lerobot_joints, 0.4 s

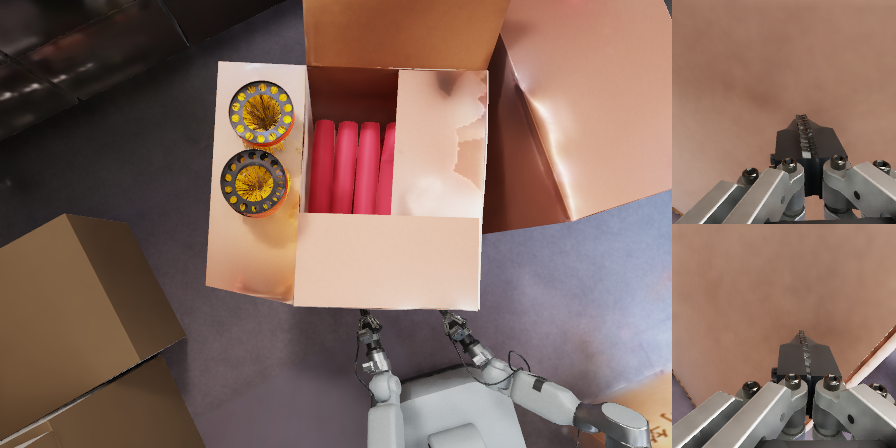R joints -47 66 -50 57 24 23 35, 454 -52 408, 87 32 -37, 45 -83 32, 0. L joints 59 -73 5 -52 -57 -29 -3, 527 216 413, 92 -1 -38, 16 -90 41, 0. Camera 723 268 1794, 8 -2 -100, -24 -97 0
{"right_j1.pos": -47.0, "right_j2.pos": 65.6, "right_j3.pos": -50.3, "right_j4.pos": 56.8, "right_j5.pos": 24.2, "right_j6.pos": 23.1, "right_j7.pos": 35.3, "right_grip.pos": 0, "left_j1.pos": 59.0, "left_j2.pos": -73.5, "left_j3.pos": 5.2, "left_j4.pos": -52.2, "left_j5.pos": -57.0, "left_j6.pos": -29.2, "left_j7.pos": -2.9, "left_grip.pos": 0}

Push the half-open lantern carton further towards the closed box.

{"right_j1.pos": -45.7, "right_j2.pos": 63.9, "right_j3.pos": -49.7, "right_j4.pos": 58.6, "right_j5.pos": 25.9, "right_j6.pos": 21.9, "right_j7.pos": 33.2, "right_grip.pos": 0, "left_j1.pos": 57.9, "left_j2.pos": -73.2, "left_j3.pos": 5.8, "left_j4.pos": -54.1, "left_j5.pos": -55.7, "left_j6.pos": -27.7, "left_j7.pos": -5.2, "left_grip.pos": 0}
